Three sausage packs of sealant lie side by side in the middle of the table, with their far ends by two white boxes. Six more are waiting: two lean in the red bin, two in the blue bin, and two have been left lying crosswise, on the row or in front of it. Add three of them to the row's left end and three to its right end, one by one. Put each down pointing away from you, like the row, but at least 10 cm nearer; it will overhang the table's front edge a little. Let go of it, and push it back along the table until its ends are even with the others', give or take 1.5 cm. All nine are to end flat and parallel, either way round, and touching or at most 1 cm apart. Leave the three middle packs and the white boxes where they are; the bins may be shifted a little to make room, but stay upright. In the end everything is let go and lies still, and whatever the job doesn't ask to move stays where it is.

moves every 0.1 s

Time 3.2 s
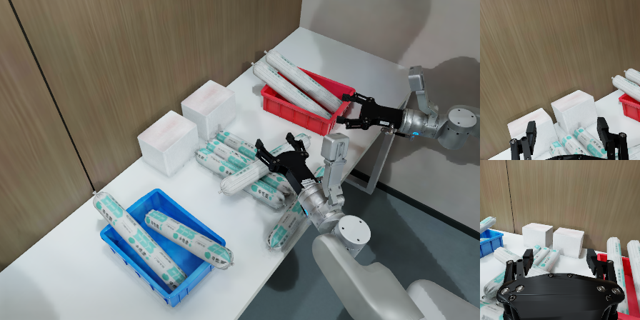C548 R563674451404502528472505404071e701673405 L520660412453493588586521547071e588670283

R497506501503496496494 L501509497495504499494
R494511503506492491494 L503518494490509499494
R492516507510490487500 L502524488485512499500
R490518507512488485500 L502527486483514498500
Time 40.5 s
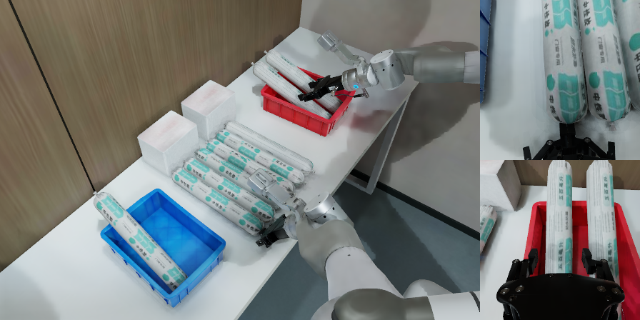C548 R549702501433561542447499415059e664636447 L516722391455582536561499579000e547626299

L499497502
L499497502
L499497502
L499498501
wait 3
R498503500
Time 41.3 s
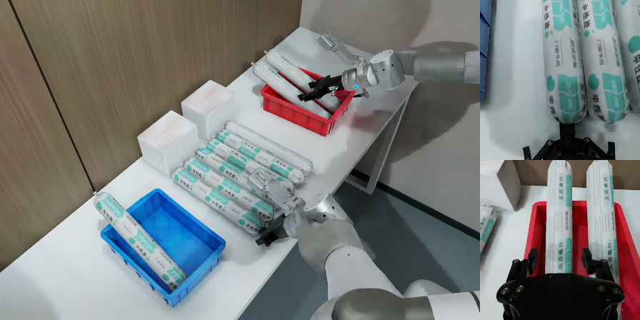C548 R549702501433561542447499415059e664637447 L515721391455582536561499579000e547626299

R497505501
R496508501500501500500
R496509501
R497508500
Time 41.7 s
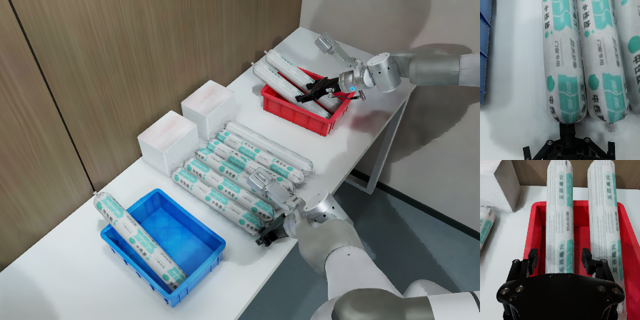C548 R547704502433560543446499416059e661637445 L515721391455582536561499579000e547626299

R498508501
R498510501
R499508500
R501507502500499500495
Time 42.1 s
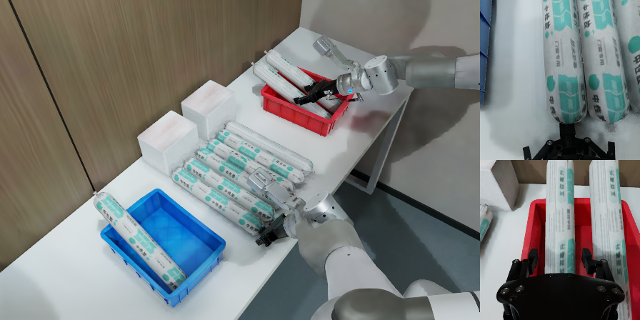C548 R546707502432560542446499416059e659638444 L515721391455582536561499579000e547626299

R502508504500498500495
R502511503499498500500
R501511501
R501508501
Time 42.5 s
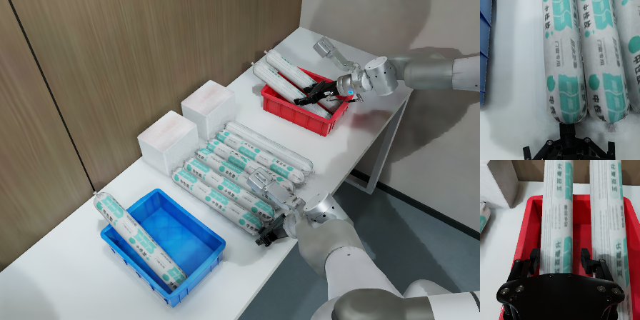C548 R546710504431560540448498415056e657638443 L515721391455582536561499579000e547626299

R501509499
R500510499
R501510498
R501511498
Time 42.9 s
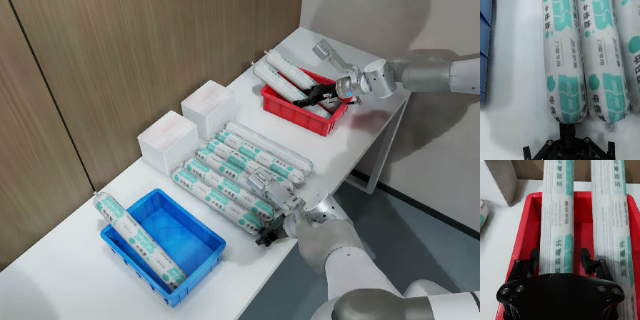C548 R546712504431560541448498415056e656639442 L515721391455582536561499579000e547626299

R501512498
R501511498
R501508498
R502506498
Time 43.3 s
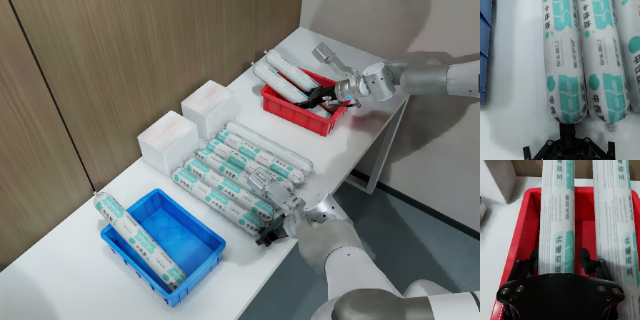C548 R546714504431560541448498415055e654640441 L515721391455582536561499579000e547626299

R502505498500499499460
R502505498500499499460
R502504500500500499460
R502504500500500499460
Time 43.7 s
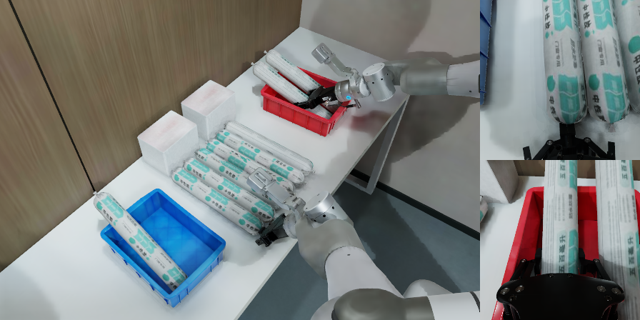C548 R546714503430560540449498414043e654640440 L515721391455582536561499579000e547626299

R503504500500500499460
R503504500500500499460
R502504499
R502504499
R502504500
R502503500
R503503499
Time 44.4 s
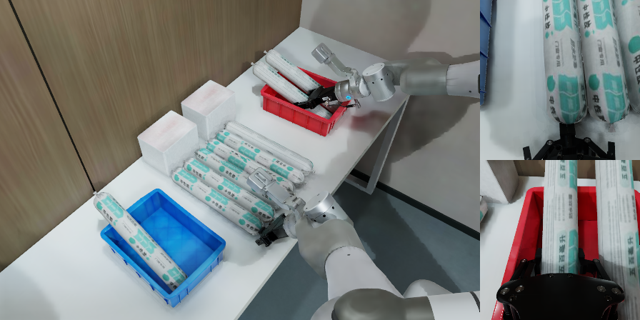C548 R546714503430559540449498414043e654640440 L515721391455582536561499579000e547626299

R503504499
R502504499
R502503499
R502503500
R500486500498501495490 L506486494500500500540
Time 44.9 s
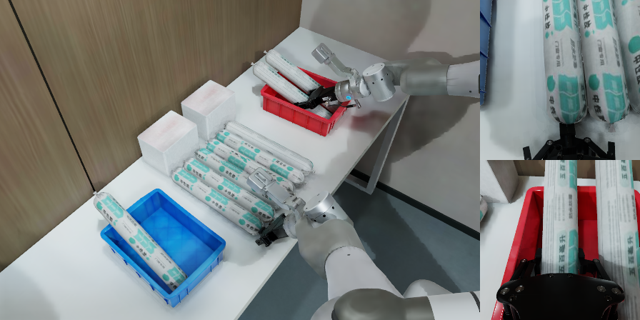C548 R546714503432562540449499414043e654639441 L516720391455582536561499579004e547625298

R500468502495501492490 L512473487501500500540
R494444505494500491490 L492460488503500502540
R487424508494500491490 L471454490504501504531
R489435487496500496490 L455456490505500505518
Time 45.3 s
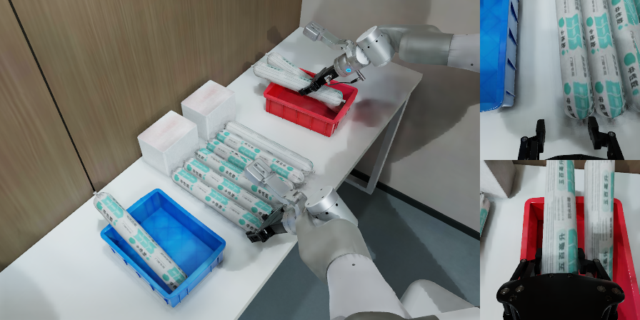C548 R548698503446576534447501415043e654630445 L510705386452578540562498578054e545618288

R496457467498501500490 L450463489505500505509
R506490448499500502490 L444478487504500506500
R510506442501500504490 L439488485504500506500
R513513437501500505490 L439499483503500505500
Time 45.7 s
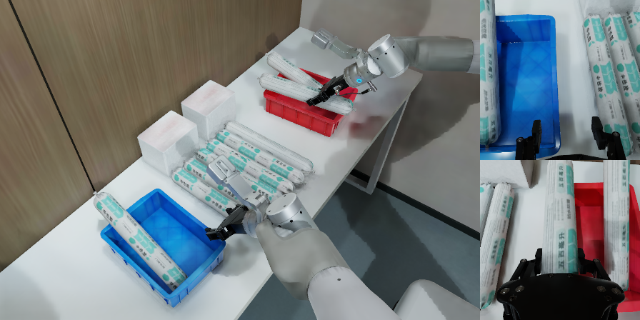C548 R554697483446577535446501416043e666634448 L488696382447571546564498577059e545614283

R512513438502501505490 L438506482503499504500
R512512439501501505490 L440508483503499504500
R513512438501501505490 L442510484503500505500
R513516441500501503490 L451509487502500504500
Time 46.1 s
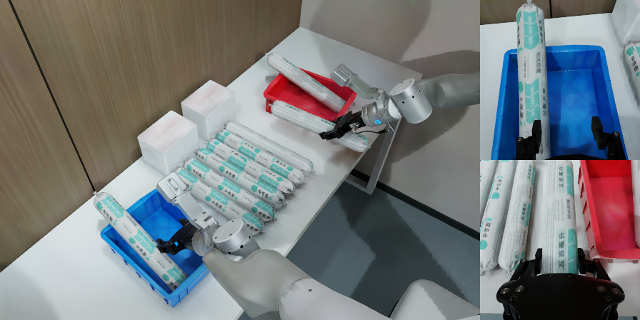C548 R560703461444574539443501418043e674643446 L465697376443565550565498576059e545616285

R513521442 L460509489501499503500
R506523463497500498490 L473506494
R500525481495500495490 L482506495501500501500
R497517497496501496490 L492505498
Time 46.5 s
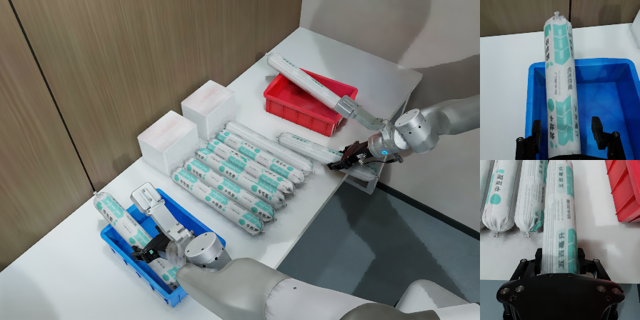C548 R566717445449579535443500418043e674649442 L452698372440562551564498577059e545620291

R496511501497501497490 L498505498
R495502501 L502503501
R495496501 L502502500
R495494501 L501502500
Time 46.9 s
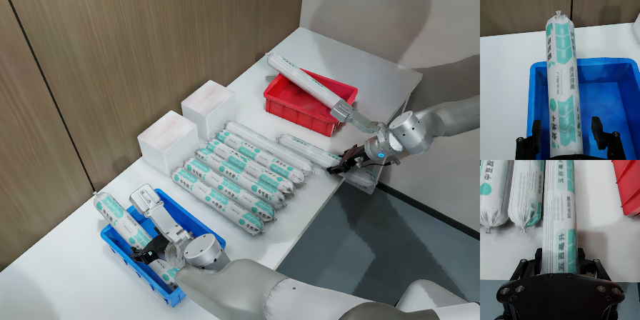C548 R566720445452581534443501418044e673649441 L452699372440562551564498577059e545620292

R495494501 L501502500
R495494501 L501502500
R496495501 L501502500
R497496501
R497496501
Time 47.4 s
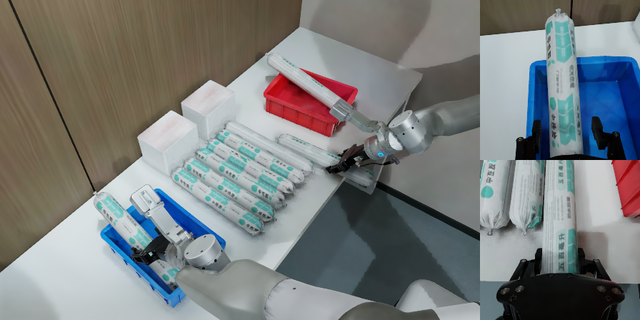C548 R565719445452581534443500418044e672649441 L452699372440562551564498577059e545620292

R498497500
R499498500
hold
hold
hold
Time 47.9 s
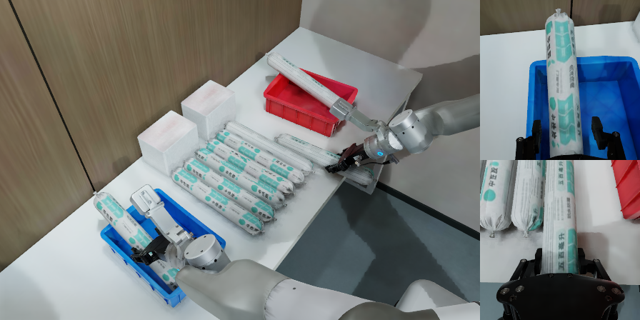C548 R565719445451580534443500418044e672649441 L452699372440562551564498577059e545620292

R499503501502500503490
R497505501504500506490
R500511499504500505490
R500513499504500504490
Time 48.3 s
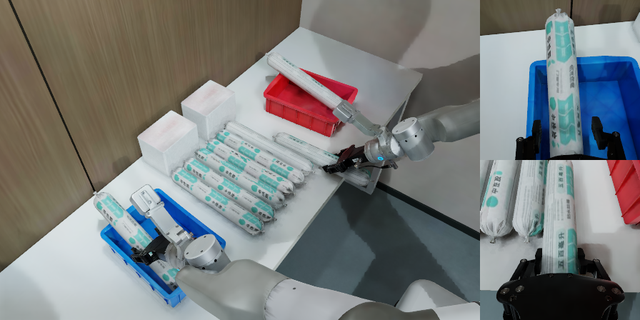C548 R563720446445574538442499418043e674650440 L452699372440562551564498577059e545620292

R501510500
R502506498
R502504498500499499517
R502504499500499499517
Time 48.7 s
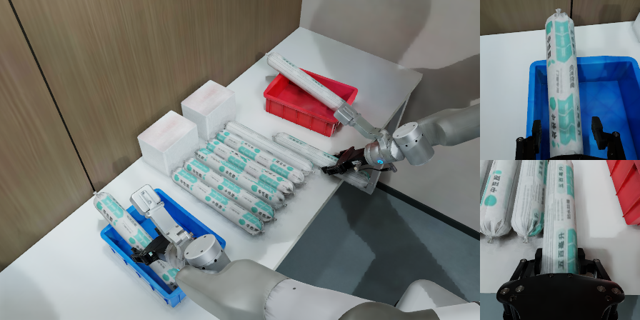C548 R563721446444573539442499418044e674651440 L452699372440562551564498577059e545620292

R502504499500499499515
R504505499
R503505499
R503504499
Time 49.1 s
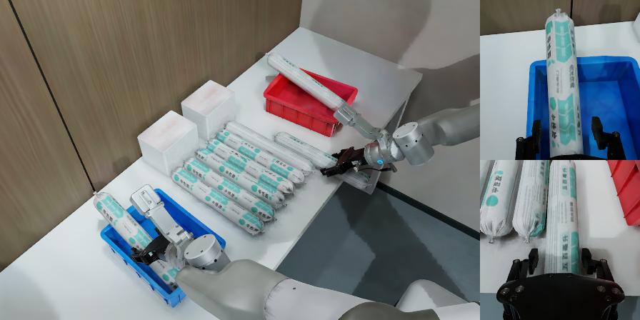C548 R563721446443573539443499418058e674651440 L452699372440562551564498577059e545620292

R502503500
R514500491499500499500
R527498482
R538501470496500497500
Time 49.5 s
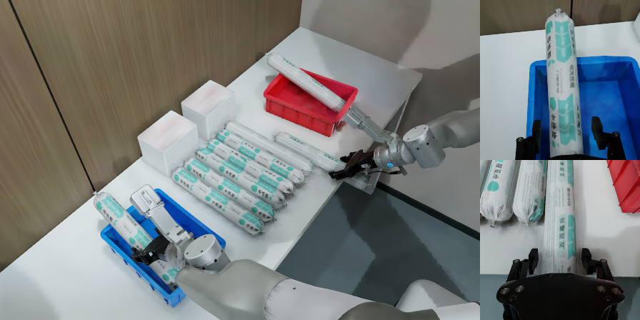C548 R570721441445574538443500418058e679651441 L452699372440562551564498577059e545620292

R545505464494500494500
R547506463494500494500
R547506462495499494500
R529509476497499496460
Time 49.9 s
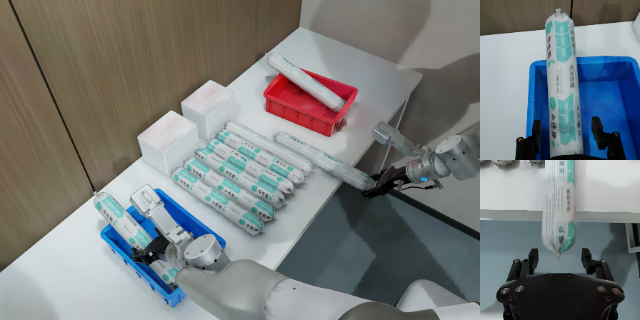C548 R589723428452581533443499418053e689650441 L452699372440562551564498577059e545620292

R511511489498500499460
R500508499499501500460
R497507502500500500473
R492503505500500500486
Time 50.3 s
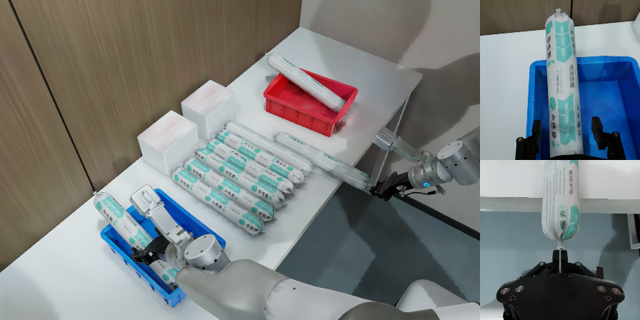C548 R590726427452582532443499418001e689651441 L452699372440562551564498577059e545620292

R489501508
R486499509
R486498510
R485494510
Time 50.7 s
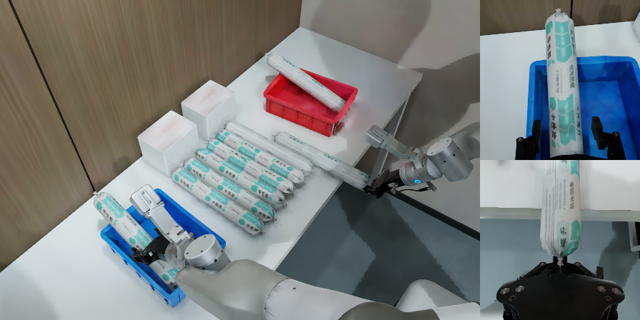C548 R586727430453582532443499418000e686651441 L452699372440562551564498577059e545620292

R483490512
R480489514
R480489514
R478492516
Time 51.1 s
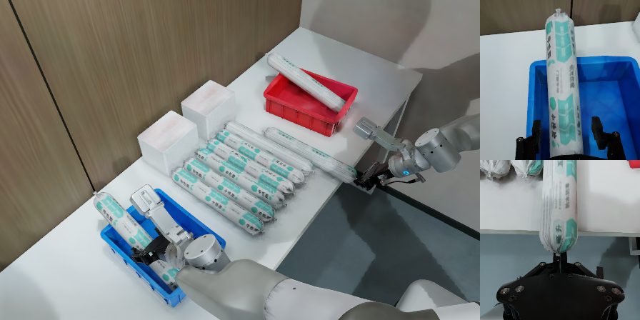C548 R579725434453582532443499418000e681651441 L452699372440562551564498577059e545620292

R475492518
R474493519
R475495518
R477497517
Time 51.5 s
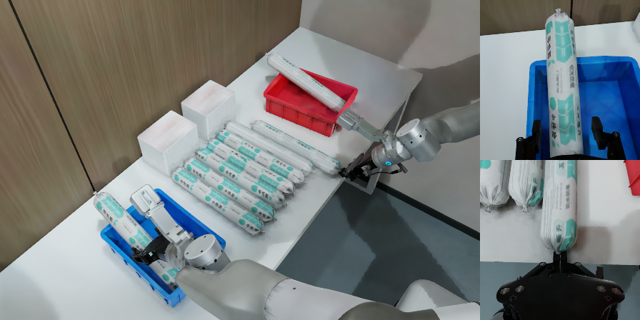C548 R570724441453582532443499418000e674650441 L452699372440562551564498577059e545620292

R477497517
R477496517
R476496517
R481496514
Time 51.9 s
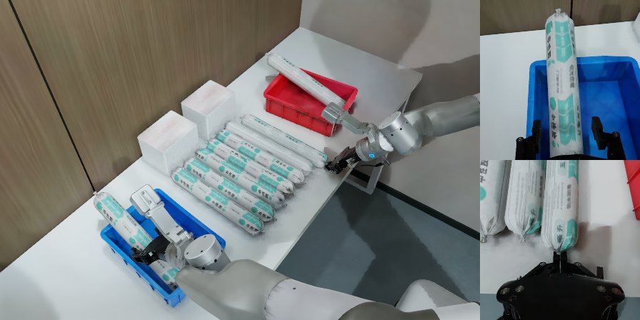C548 R562724446453582532443499418000e668649440 L452699372440562551564498577059e545620292

R486496511
R492496506
R495496503
R497497501
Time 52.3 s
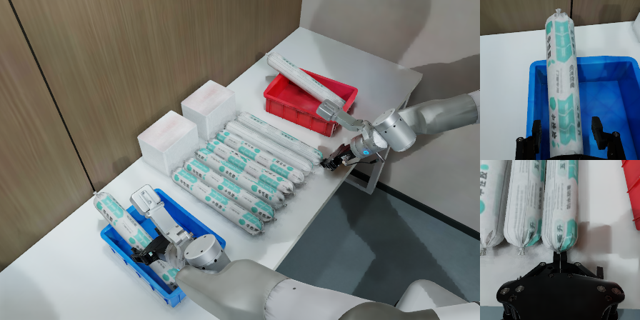C548 R559723448453582532443499418000e665648440 L452699372440562551564498577059e545620292

R497497501
R497497501
R498497501
R498497501
R498498501
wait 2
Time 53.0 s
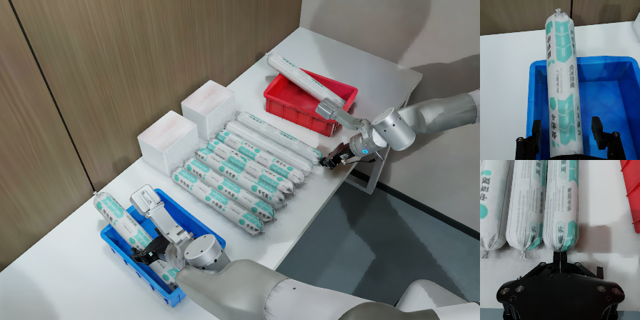C548 R558723449452582532443499418000e665648440 L452699372440562551564498577059e545621292

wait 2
L499503501
L499505502
L499508503
L498509503
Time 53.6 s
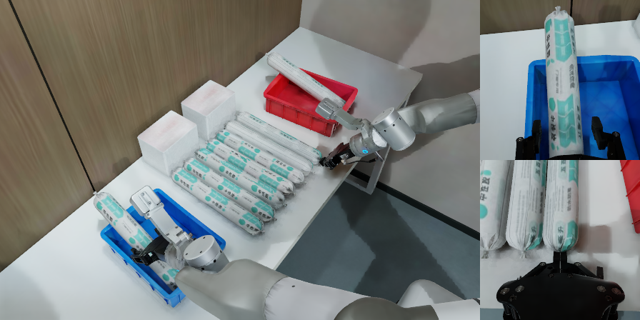C548 R558723449452582532443499418000e665648440 L451701372440562551564498577059e546622294

L499507502
L499507502
L498508502
L499507501
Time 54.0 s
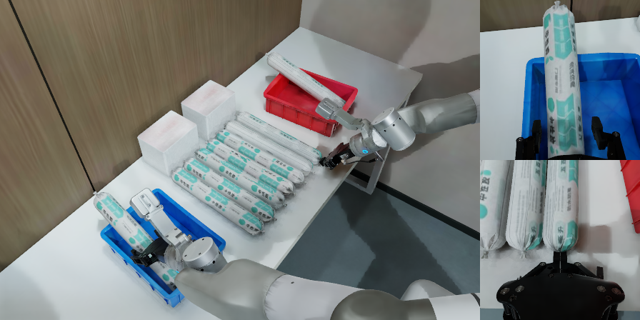C548 R558723449452582532443499418000e665648440 L451704373440562551564498577059e546624297

L499507501
L498509501499499500500
L500507502
L503504504500497500494
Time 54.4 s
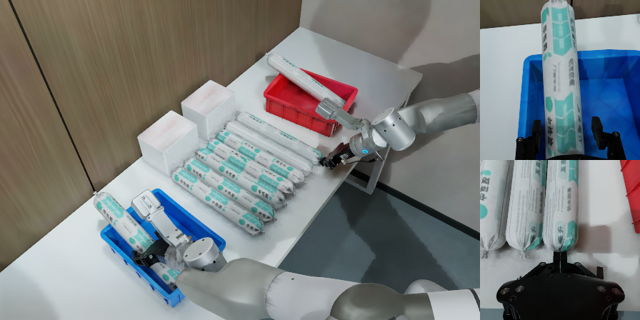C548 R558723449452582532443499418000e665648440 L450707374439562550563499578058e547626300

L504502505500494500494
L506501507500496500500
L506501508501496500500
L506502508501494499500
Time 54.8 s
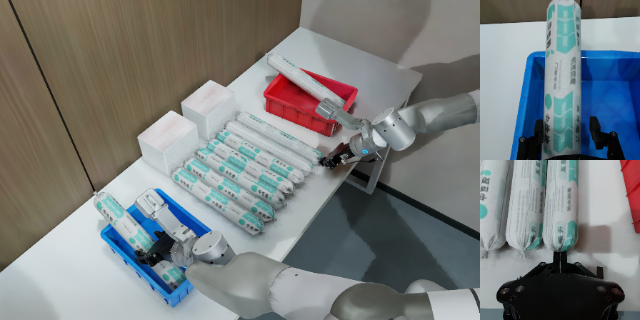C548 R558723449452582532443499418000e665648440 L451708375435562544556500583054e547627301

L506506508501497499500
L505508506
L504509503
L502508502
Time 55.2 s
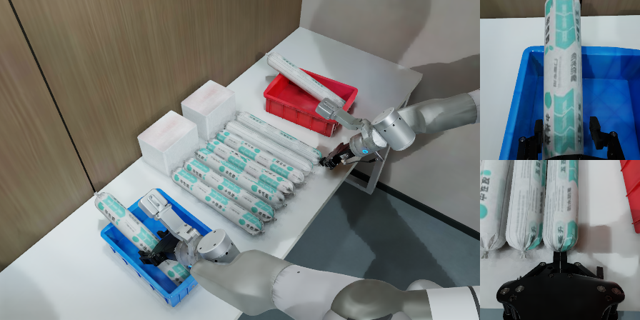C548 R558723449452582532443499418000e665648440 L452710376435562544555499583054e548629303

L501507502
L501508502
L502505502
L502502502
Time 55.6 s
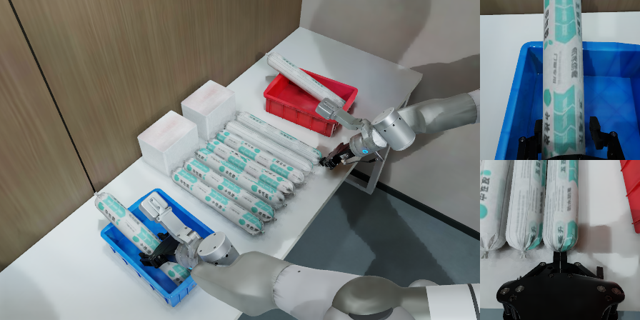C548 R558723449452582532443499418000e665648440 L452713376435562544555499583054e549630304

hold
L501500501500500500460
L501500501500500500460
L501500502500500500460
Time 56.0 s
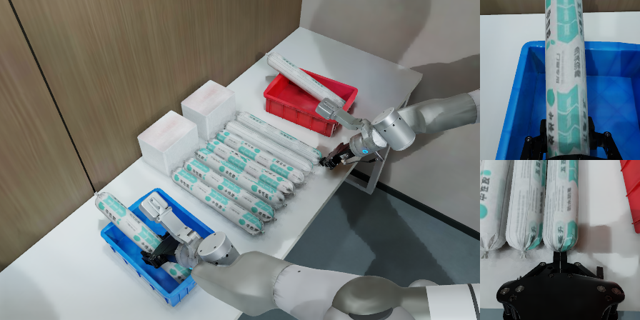C548 R558723449452582532443499418000e665648440 L452713376434562543555499584042e549630304

L501500502500500500460
L501500501500500500460
L501500501500500500460
hold
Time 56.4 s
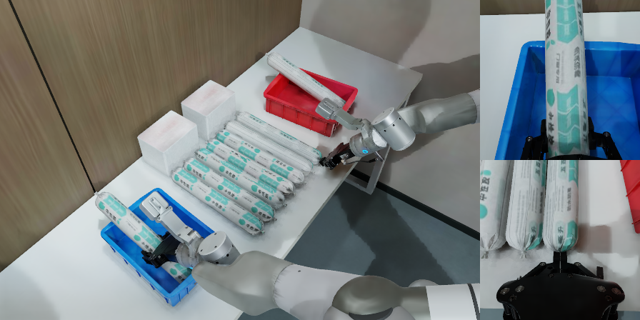C548 R558723449452582532443499418000e665648440 L452713376434562543555500584041e549630304

hold
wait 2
R508487496500500501540 L499483501498501496490
R516474492501500501540 L498466502496501493490
R512462510502499503540 L490443503495499493490
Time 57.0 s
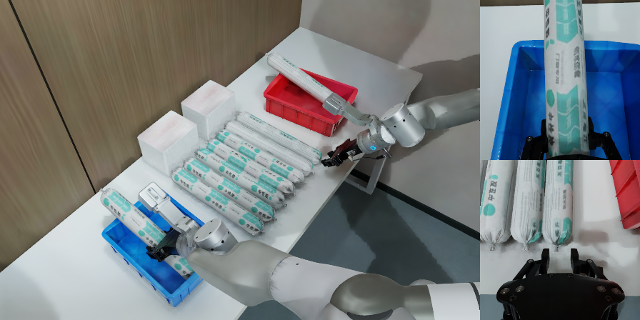C548 R562716448451581533443499418035e670646442 L455708377442571541556499583040e547624302

R505455528503497505532 L484428502494498492490
R502457546505498506519 L502435504497500495490
R500464550505498507508 L522449504499500498490
R501479557504498506500 L545478500500502499490
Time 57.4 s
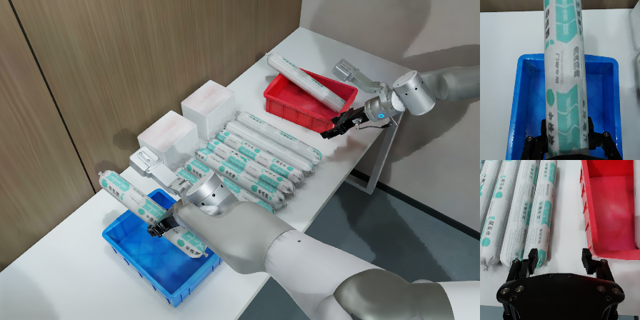C548 R562702462443575534446498416059e676640448 L459689378449578536556499583040e544612298

R503489562504499505500 L553493498503502503490
R504498564505500505500 L558501496503501503490
R503504563505499505500 L560504495503501502490
R505507563504499504500 L559503497503502502490
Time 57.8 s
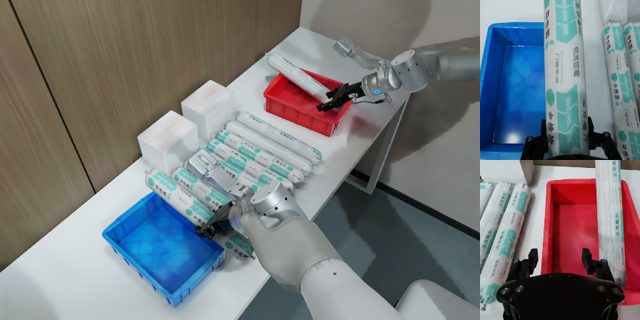C548 R561700487436568536449498414059e679635451 L484690378447575539558499581040e545611282

R505506563504500504500 L559504497503502502490
R503504553504500504500 L557511497502502502490
R502504542503500503500 L555518496
R501503530 L536533496498501498490
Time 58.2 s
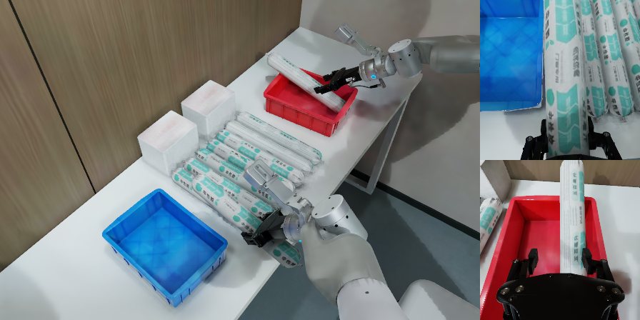C548 R561702510431561538450498413059e674634450 L511697378448574542561498579040e546615277

R501502521501500501500 L519545499496501495490
R500500510 L504543499496499496490
R501500504 L498536500497499497490
L495524500498499498490
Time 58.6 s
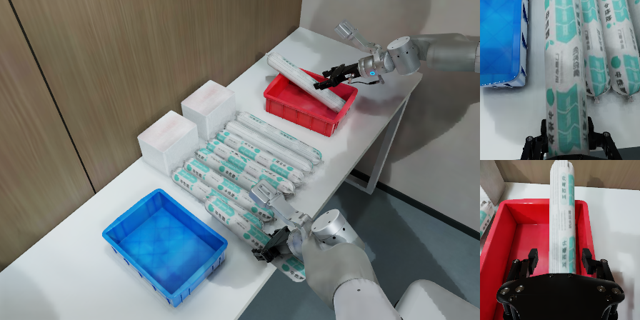C548 R561702514430560539450498413059e671634450 L515713377453580538562498579040e546621283

L495516499498499498490
L495506500
L495500500
L495498501
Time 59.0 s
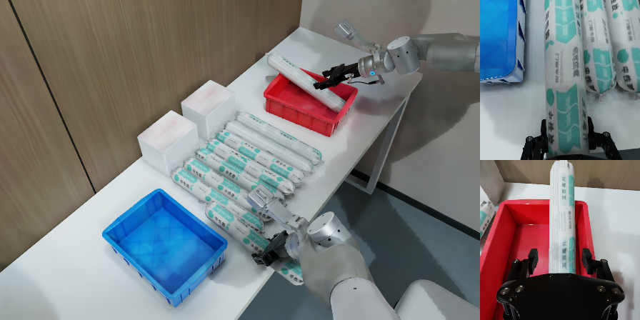C548 R561702514430560539450499413059e671634450 L515717377455581537561498579040e546622284

L495498501
L497498501
L498498501
L498498501
L498498501
L498503501
L497508501499499499490
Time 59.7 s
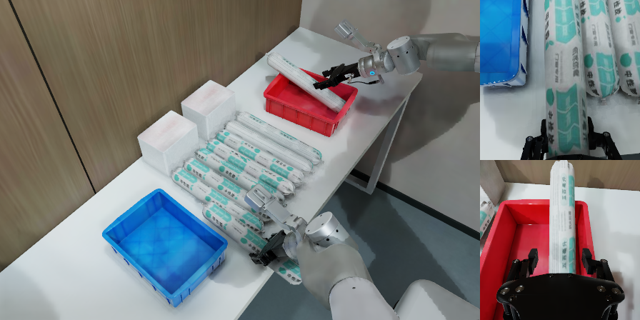C548 R561702514430560539451499413059e671634450 L514717377454581537561499579040e546622285

L499515500498499497490
L500517500498499497490
L501511499
L502505499
